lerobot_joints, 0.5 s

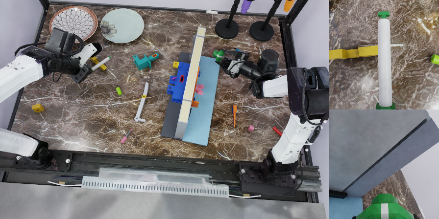R joints 10 113 43 55 -48 -57, 427 -227 109, 56 81 -18, 65 -30 70, 46. L joints -19 82 56 -36 6 24, 319 271 121, 41 -26 -88, -69 -72 -11, 16. Camera -156 -26 926, 39 1 -92, 6 -100 2
{"right_j1.pos": 9.9, "right_j2.pos": 112.7, "right_j3.pos": 42.7, "right_j4.pos": 55.1, "right_j5.pos": -47.6, "right_j6.pos": -57.0, "right_grip.pos": 49, "left_j1.pos": -19.4, "left_j2.pos": 82.2, "left_j3.pos": 56.4, "left_j4.pos": -35.8, "left_j5.pos": 5.6, "left_j6.pos": 23.7, "left_grip.pos": 17}

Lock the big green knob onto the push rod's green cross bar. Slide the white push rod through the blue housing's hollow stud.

{"right_j1.pos": 6.4, "right_j2.pos": 106.7, "right_j3.pos": 34.0, "right_j4.pos": 63.1, "right_j5.pos": -61.6, "right_j6.pos": -77.1, "right_grip.pos": 36, "left_j1.pos": -28.3, "left_j2.pos": 91.7, "left_j3.pos": 72.2, "left_j4.pos": -43.3, "left_j5.pos": 12.3, "left_j6.pos": 41.3, "left_grip.pos": 0}
